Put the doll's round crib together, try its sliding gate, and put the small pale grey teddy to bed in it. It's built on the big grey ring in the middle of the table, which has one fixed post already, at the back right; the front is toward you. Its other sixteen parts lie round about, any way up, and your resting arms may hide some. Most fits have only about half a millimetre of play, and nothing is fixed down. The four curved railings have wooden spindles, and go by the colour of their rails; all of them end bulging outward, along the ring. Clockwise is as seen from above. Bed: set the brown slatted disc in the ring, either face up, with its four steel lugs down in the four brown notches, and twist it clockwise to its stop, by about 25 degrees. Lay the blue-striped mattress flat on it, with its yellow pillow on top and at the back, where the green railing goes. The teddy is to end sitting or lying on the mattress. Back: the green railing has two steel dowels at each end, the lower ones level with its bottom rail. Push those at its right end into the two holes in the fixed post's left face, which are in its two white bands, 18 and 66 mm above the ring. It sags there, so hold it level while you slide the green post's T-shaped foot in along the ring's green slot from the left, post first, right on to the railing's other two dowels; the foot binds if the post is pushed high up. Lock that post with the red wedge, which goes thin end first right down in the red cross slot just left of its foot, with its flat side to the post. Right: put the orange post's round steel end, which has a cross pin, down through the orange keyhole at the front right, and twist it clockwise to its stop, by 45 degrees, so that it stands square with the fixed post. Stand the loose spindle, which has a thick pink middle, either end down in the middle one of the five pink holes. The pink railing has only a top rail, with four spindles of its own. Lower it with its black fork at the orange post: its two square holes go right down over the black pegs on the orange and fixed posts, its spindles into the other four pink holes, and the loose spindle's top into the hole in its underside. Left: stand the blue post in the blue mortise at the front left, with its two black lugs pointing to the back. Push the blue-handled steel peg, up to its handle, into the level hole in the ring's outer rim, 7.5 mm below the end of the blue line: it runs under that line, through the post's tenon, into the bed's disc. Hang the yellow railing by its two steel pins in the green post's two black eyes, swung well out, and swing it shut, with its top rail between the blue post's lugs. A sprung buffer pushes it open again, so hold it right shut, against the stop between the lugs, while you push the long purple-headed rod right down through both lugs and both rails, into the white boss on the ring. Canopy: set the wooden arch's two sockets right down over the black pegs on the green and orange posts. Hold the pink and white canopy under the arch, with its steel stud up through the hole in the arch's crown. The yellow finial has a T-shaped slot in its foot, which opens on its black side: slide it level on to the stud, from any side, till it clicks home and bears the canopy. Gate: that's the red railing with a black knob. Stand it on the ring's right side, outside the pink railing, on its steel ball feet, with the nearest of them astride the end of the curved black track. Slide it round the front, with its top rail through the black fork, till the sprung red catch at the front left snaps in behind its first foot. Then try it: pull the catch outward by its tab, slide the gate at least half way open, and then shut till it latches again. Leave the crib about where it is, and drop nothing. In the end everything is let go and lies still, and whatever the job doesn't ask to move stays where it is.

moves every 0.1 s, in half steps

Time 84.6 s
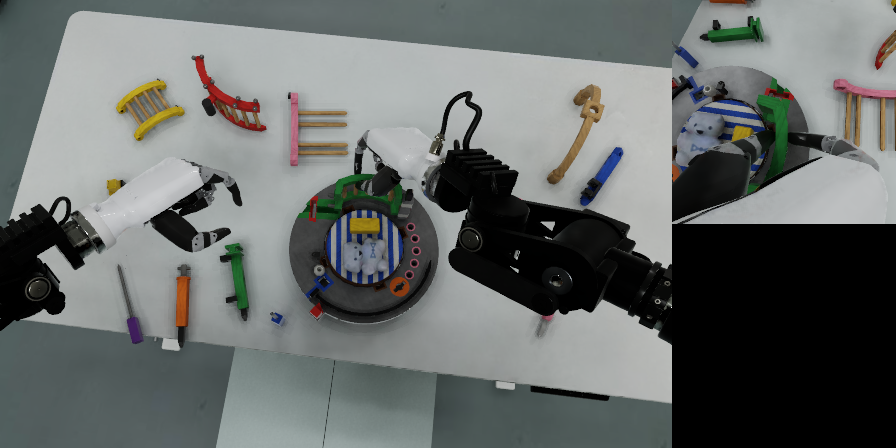C573 R503670317437577489484500599008e582601254 L459657296583551479534483593031e379600237

L498512498455466472500e495516492
L496516496453468472500e495514492
L495518492453468470500e495514490
L495518492451468471500e495516490
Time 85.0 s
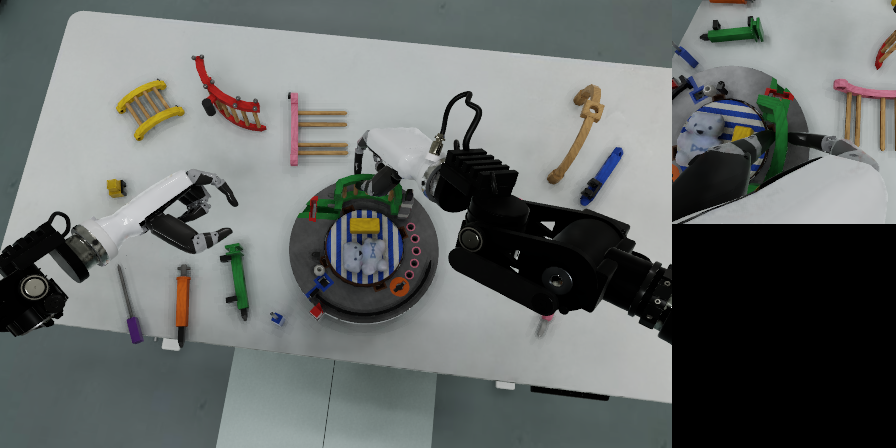C573 R503670317437577489484500599008e582601254 L459659295596526488509511599031e378602235

L495522488449470471500e495516490
L493524487449470471500e495514488
L494524484449470471500e495514488
L496524482449472469500e497514488
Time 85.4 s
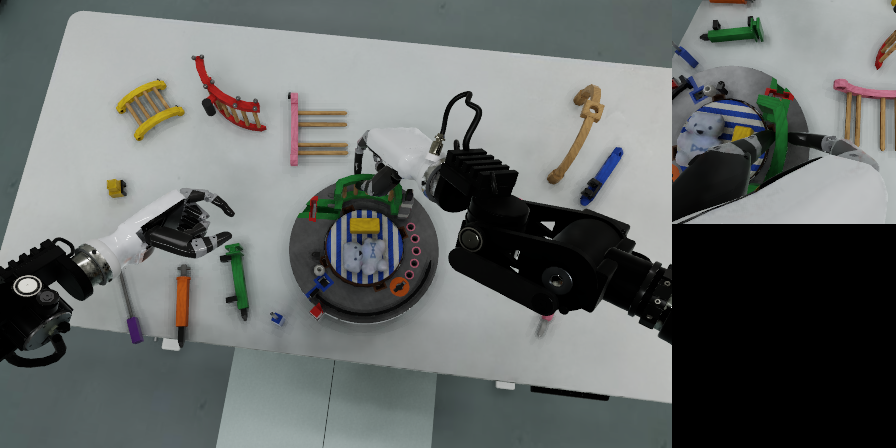C573 R503670317437577489484500599008e582601254 L458661294600505503495542591031e378605233

L498524480449472469500e497514488
L498522478449472469500e497514486
L500520476451474469500e494514484
L499518474451476467500e496512484
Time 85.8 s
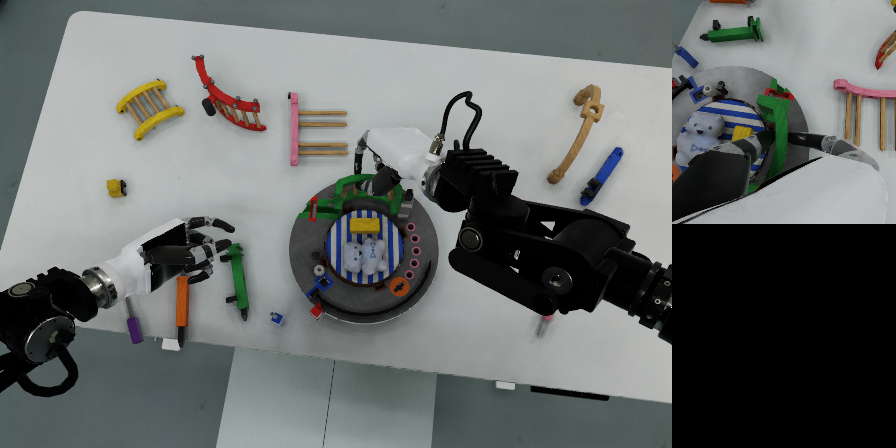C573 R503670317437577489484500599008e582601254 L457664291595485528493576565031e377608230

L501516474451476467500e497512486
L502514476453476468500e497510486
L504510476455476468500e497510486
L504508478454478466500e496510484
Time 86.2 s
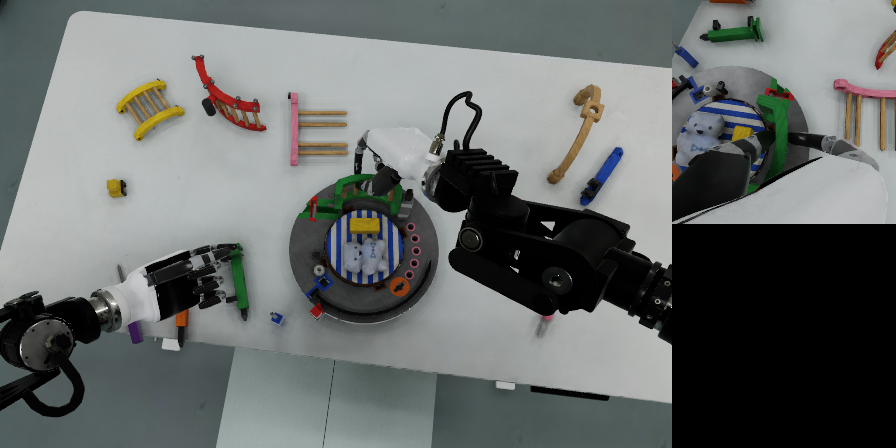C573 R503670317437577489484500599008e582601254 L457665287583477551505593536031e376609227

L502506480456478466500e496510484
L500504482459478468500e496508484
L502502482461480470500e496508484
L502500484463480469500e497508486
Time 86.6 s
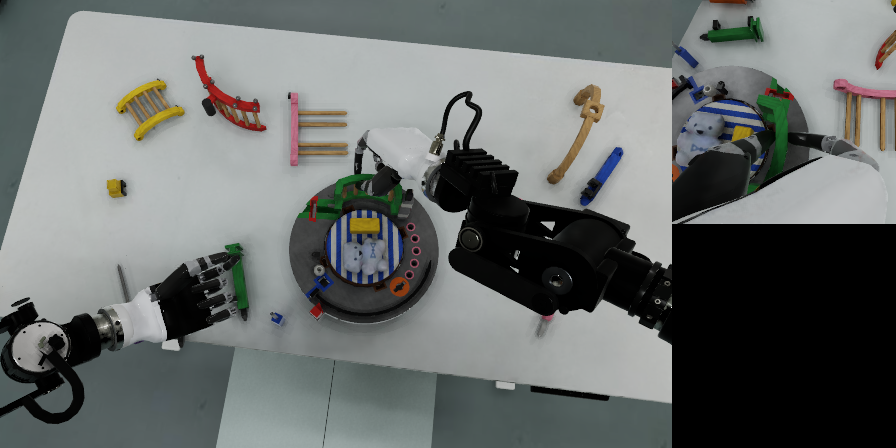C573 R503670317437577489484500599008e582601254 L457665285568476570524597510031e375611224

L501500486465480469500e497506486
L499496490469480471500e497506486
L497496492471482473500e497506486
L497496492471482475500e499504488
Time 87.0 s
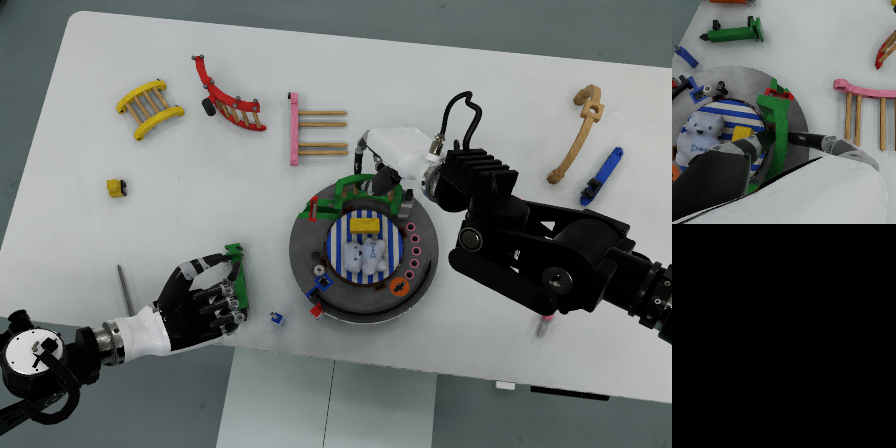C573 R503670317437577489484500599008e582601254 L456665284552481583543590493031e375612222

L497498494474484476500e499504488
L497496494478484478500e499504490
L496496496480484478500e499504490
L496496498482486480500e499504490
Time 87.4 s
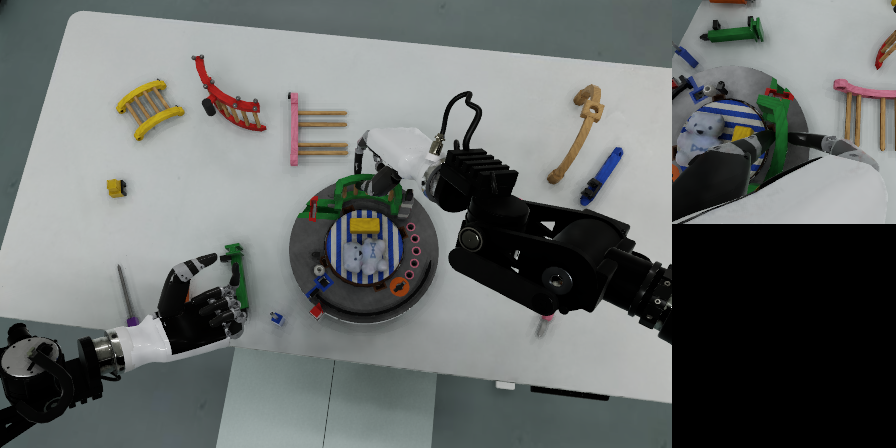C573 R503670317437577489484500599008e582601254 L455664284540488591558580486031e374613220

L494498501484488483500e499502492
L496498500486490485500e499502492
L496496500489492487500e499502494
L498498498491494491500e499500494
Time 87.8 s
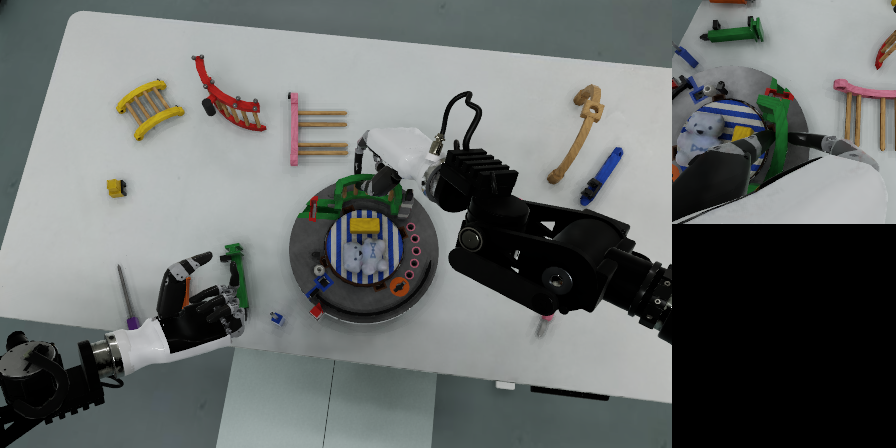C573 R503670317437577489484500599008e582601254 L454664284533492594566573483031e374613219

L498498498493496495500e500500496
L498498500496496496500e500500498
Le500500498
hold
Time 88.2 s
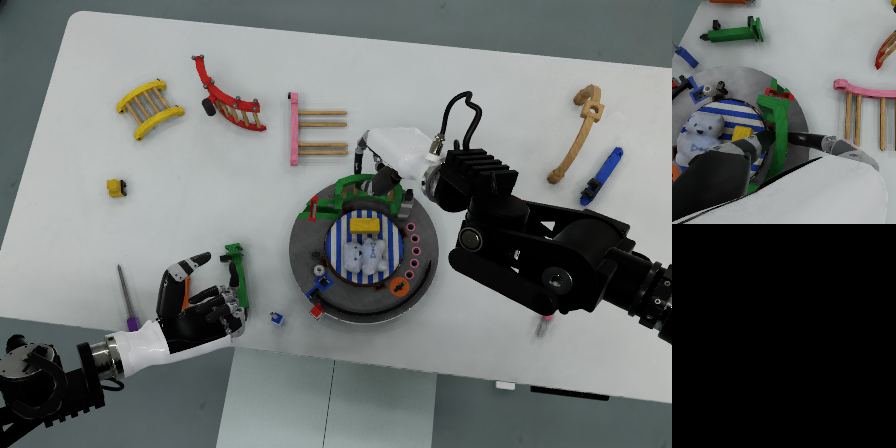C573 R503670317437577489484500599008e582601254 L454664284531495595568571482031e374613218

hold
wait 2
L500502502498498496500e502506500
L501510506491492489500e504518498
L501520512480482478500e507536493
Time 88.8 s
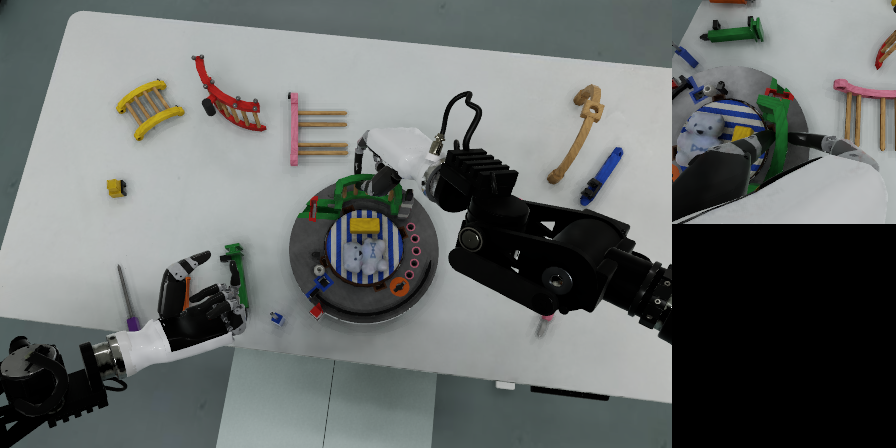C573 R503670317437577489484500599008e582601254 L453665285526498597573566482031e375616218

L502532516471472467500e513550489
L501544514464466459500e519562486
L501554514457462454500e524568480
L503560510455460452500e530572475
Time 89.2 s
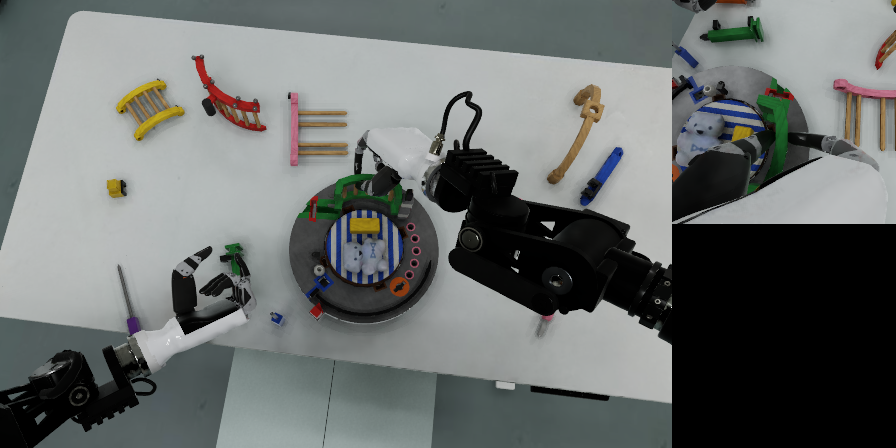C573 R503670317437577489484500599008e582601254 L453674288503520598592538489031e378627215

L504568502455460450500e533572471
L504570496455460452500e537566470
L505568491457462456500e537558470
L507560489464468463500e534548475
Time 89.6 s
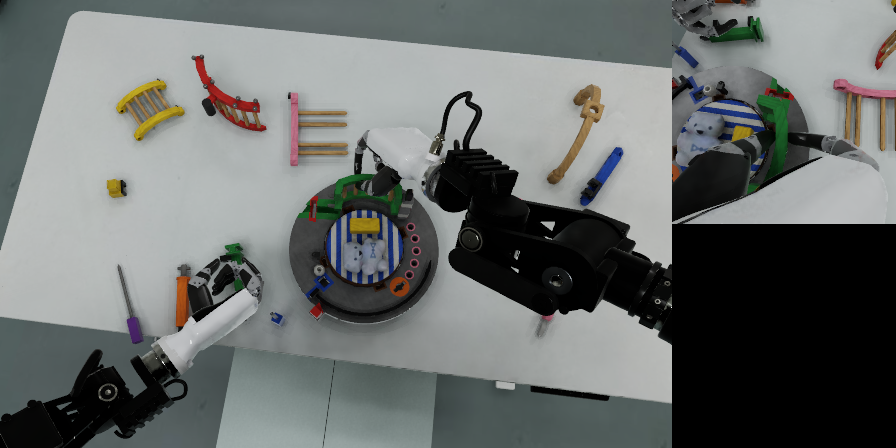C573 R503670317437577489484500599008e582601254 L453687287490548587599509506031e384638210

L507546489473474472500e528536479
L505528491484484483500e519522486
L504512496493494493500e509510493
L500504500
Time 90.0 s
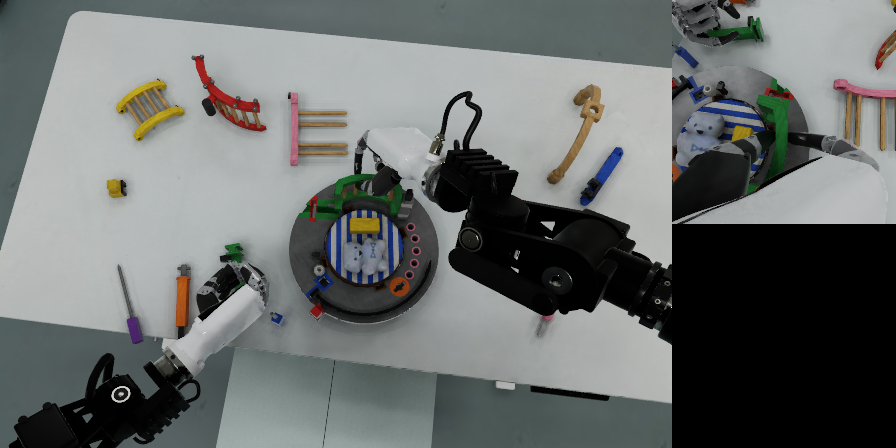C573 R503670317437577489484500599008e582601254 L454693286487560579598498518031e388643207

hold
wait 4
L500506502
L498510504
L501510506
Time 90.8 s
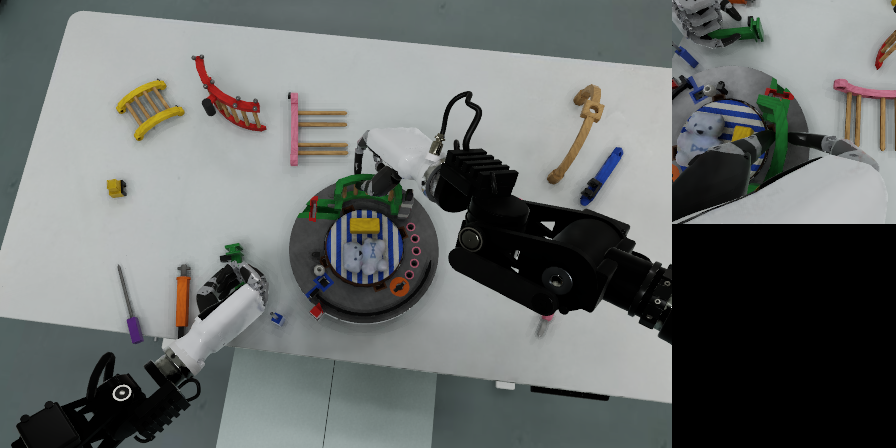C573 R503670317437577489484500599008e582601254 L453695286487560579598498518031e388643207

L501508506
L503506506
L503506506e511510491
L503504506e511512489
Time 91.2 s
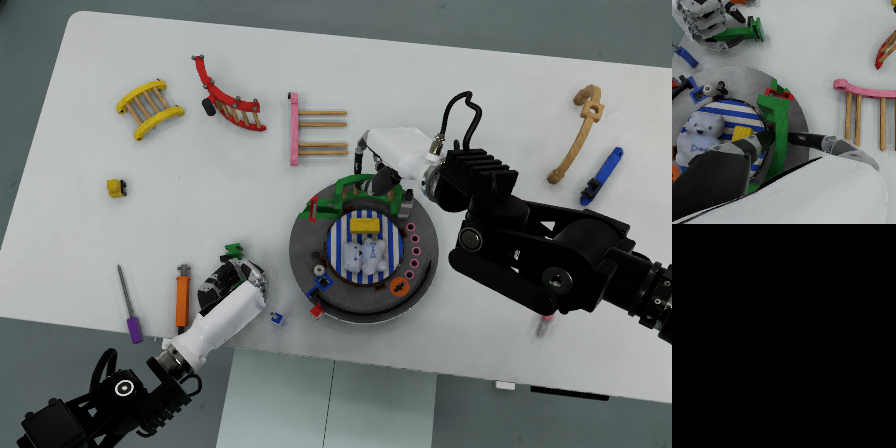C573 R503670317437577489484500599008e582601254 L453696287487560579598498518031e390645207

L502508500
L500508500
L498508502
L500506504
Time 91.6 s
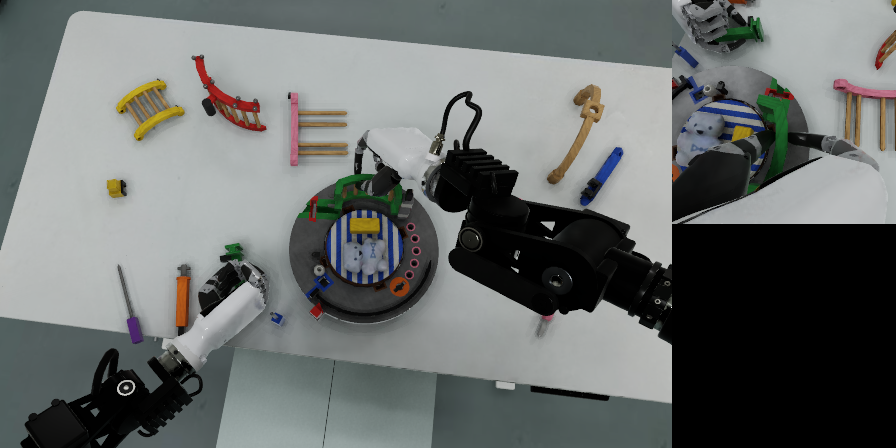C573 R503670317437577489484500599008e582601254 L453698287487560578598498518031e391646206

L501506506
L503506506
L503504506
L502502504
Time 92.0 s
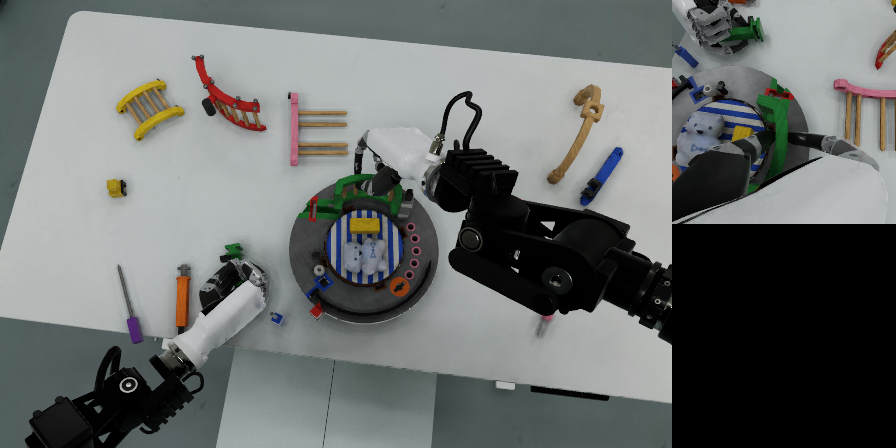C573 R503670317437577489484500599008e582601254 L453700288486560578598498518031e392647206

L502502504e507508493
L502500504502500500470e507508493
L502502498500498500470
L502502498500500500489
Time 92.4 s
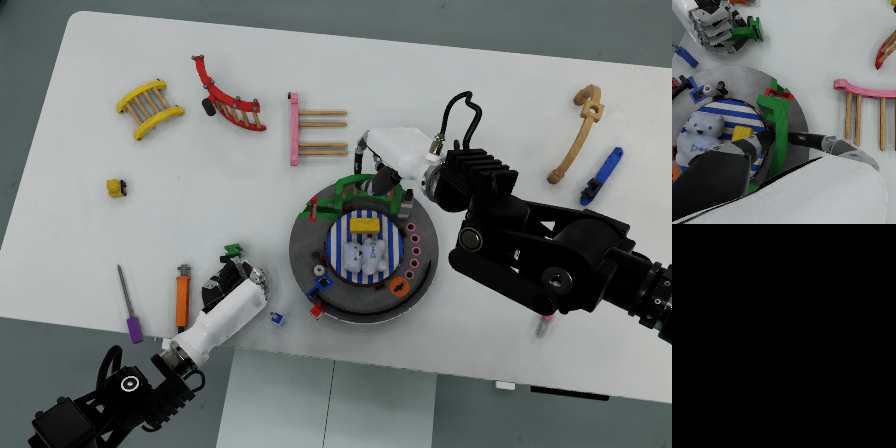C573 R503670317437577489484500599008e582601254 L453699289486560579598498519015e392647206

L502502498498500500489
L502502498498500500489
L500502500
hold
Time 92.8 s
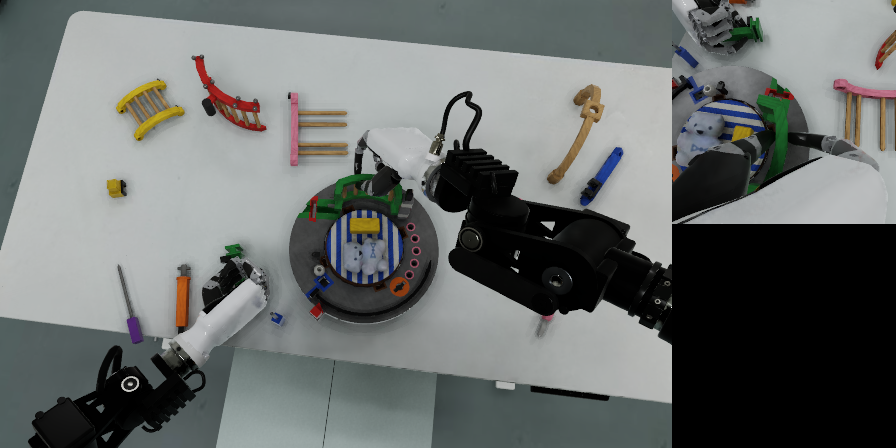C573 R503670317437577489484500599008e582601254 L453699288486560579598498519015e393648206

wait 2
L500478502502502502490
L503452506504504502490
L506434523513514505490
L512434537519522510490
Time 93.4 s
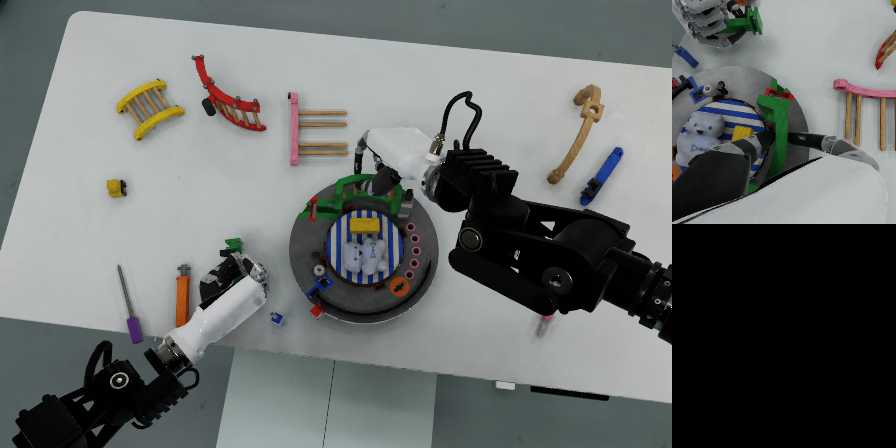C573 R503670317437577489484500599008e582601254 L454692291490557582599500512015e390645207

L505454532515514507490
L502476516506504501490
L500492504
L502492504
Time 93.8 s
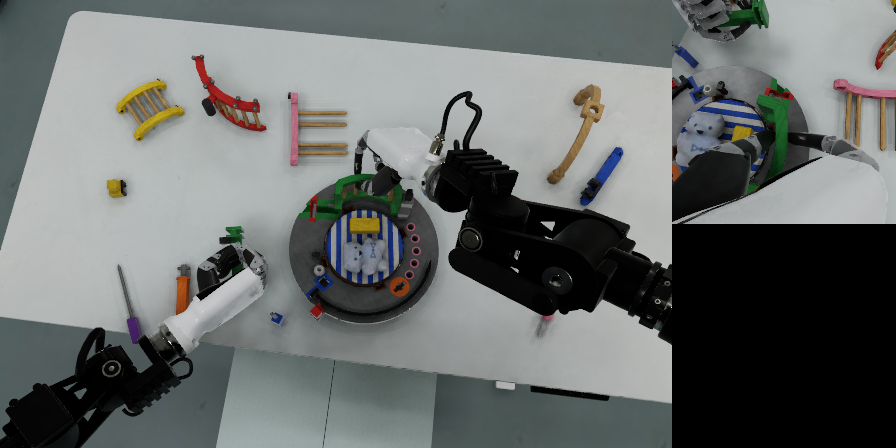C573 R503670317437577489484500599008e582601254 L455688293492553584600502508015e388643210

L502494504
L502494504
L500494502
L500496502
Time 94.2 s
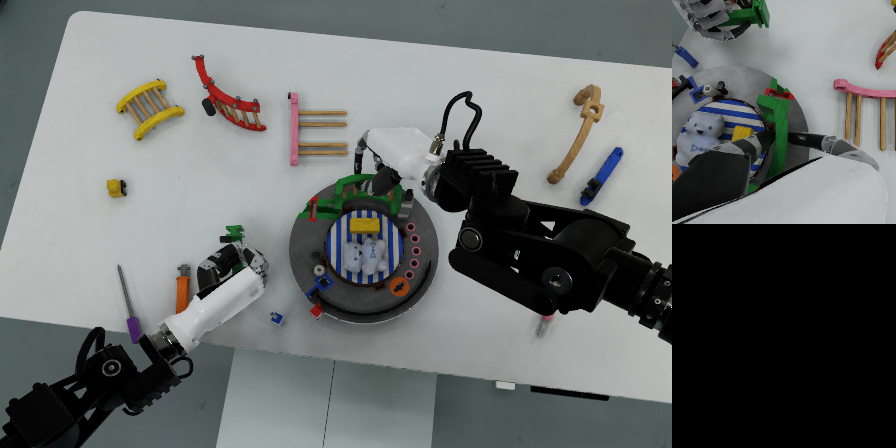C573 R503670317437577489484500599008e582601254 L455688294493553585600501508015e388643210

hold
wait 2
L500498502502500502490e500500500
L507492505506504503490e501500506
L515484509513508507490e499498514
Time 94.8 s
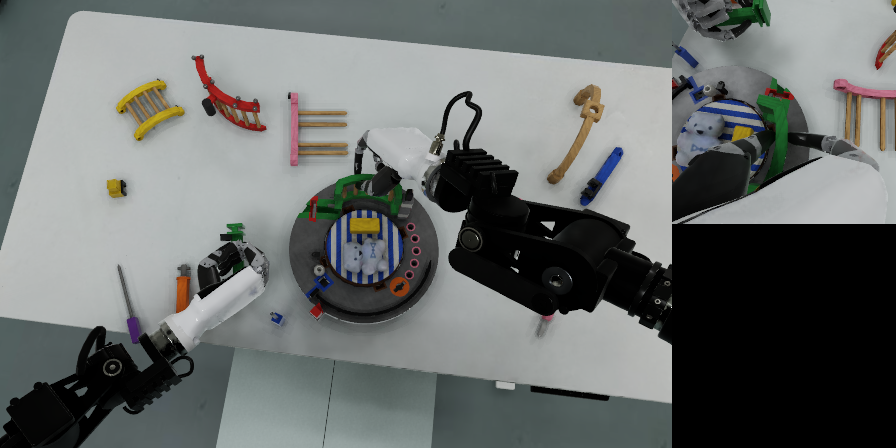C573 R503670317437577489484500599008e582601254 L456686294493550586600503506015e388643211

L521474514519512510490e500498522
L526464520525516514490e499496528
L534456521530522517490e500492536
L540450520536524519490e498490542
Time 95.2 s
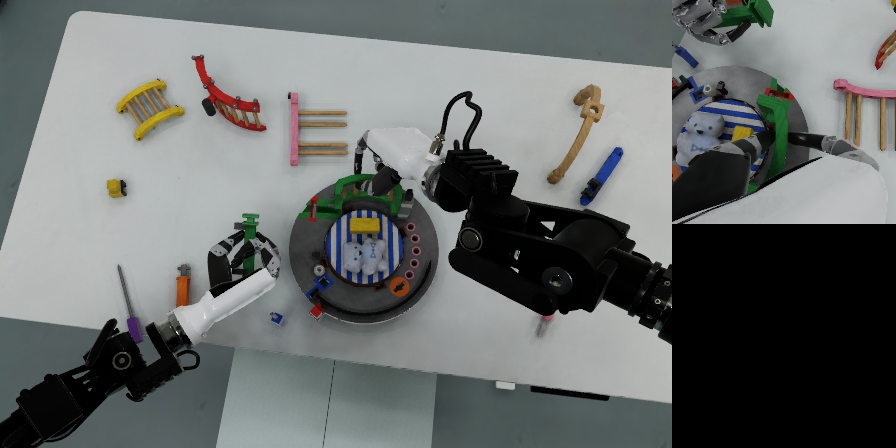C573 R503670317437577489484500599008e582601254 L462679297501533595599513494015e388642217

L546444520540526520490e501488546
L550440517545530524490e501484550
L553436511551532525490e501478554
L555436505555534527490e501474556
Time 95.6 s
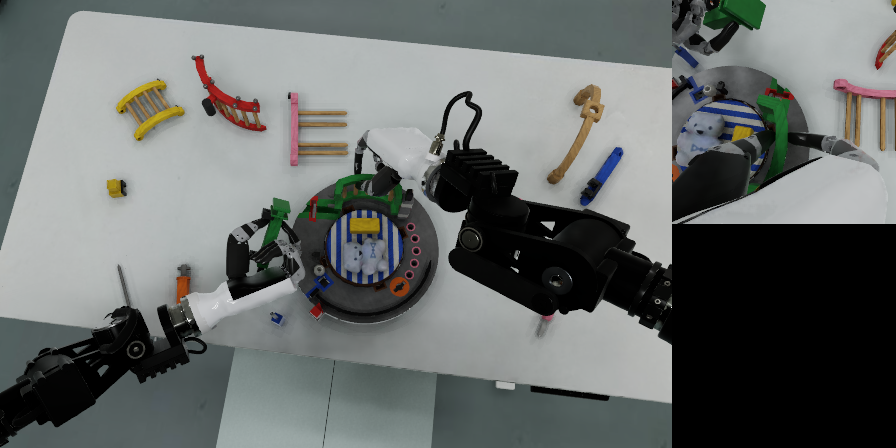C573 R503670317437577489484500599008e582601254 L473668299520502598592534481015e388639227

L554436501557536529490e501470556
L554440495557538531490e503466556
L549448489559540532490e503462556
L545456484562542534490e505458554
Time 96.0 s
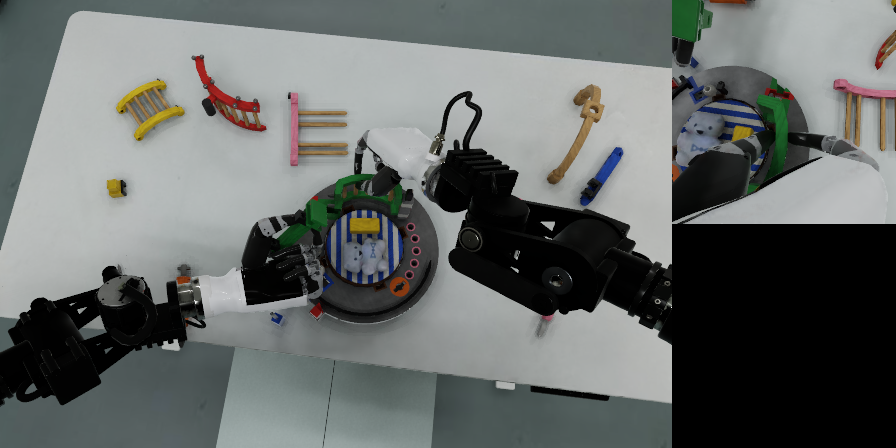C573 R503670317437577489484500599008e582601254 L483658296550472582574563476015e389632237

L538466480562540536490e505454552
L530476479562540536490e507450548
L518484482562542538490e506448544
L507492489560540540490e508446539
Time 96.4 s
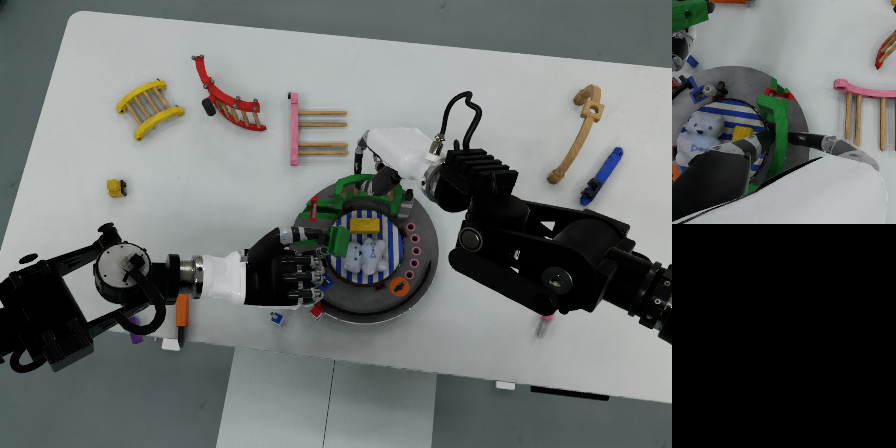C573 R503670317437577489484500599008e582601254 L489656291580462547547588490015e390623246

L498502496558536541490e507444535
L488506501556536541490e507444531
L477508510554534541490e507444525
L468510521550530541490e506444522
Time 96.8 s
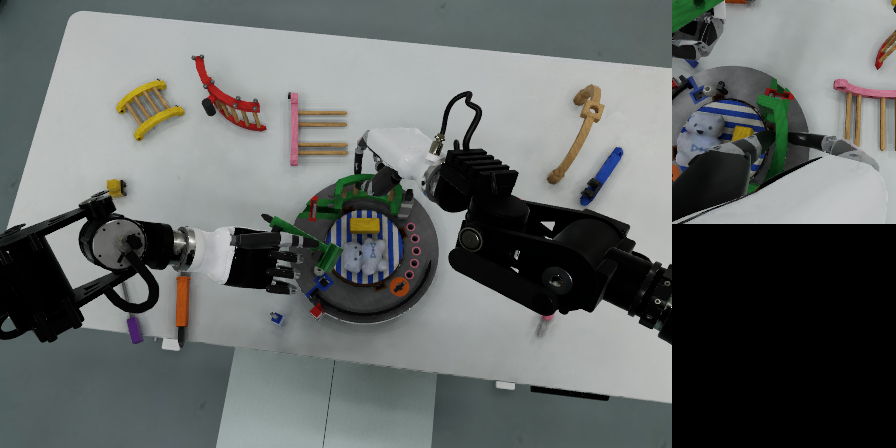C573 R503670317437577489484500599008e582601254 L486659290597479511519597517015e392612252

L461510528548526539490e506446516
L455506535546524538490e505450512
L452502539542522538490e505454508
L452498543538518536490e505458506
